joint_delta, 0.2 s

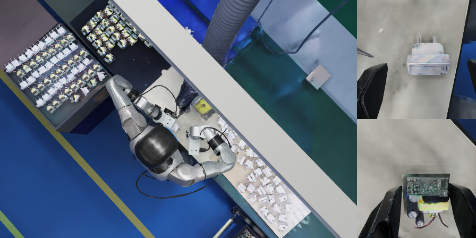R joints -75 -39 86 -15 -30 -49 71, 155 -66 47, -9 -7 -99, -67 75 1, 41. L joints -41 82 -89 -49 -41 19 7, 123 53 40, 19 -66 -73, -97 -26 -2, 69. Camera 74 -35 1514, 6 6 -100, 72 -69 0

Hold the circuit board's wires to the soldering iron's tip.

R498523495464602648560489 L524592495495524415466501
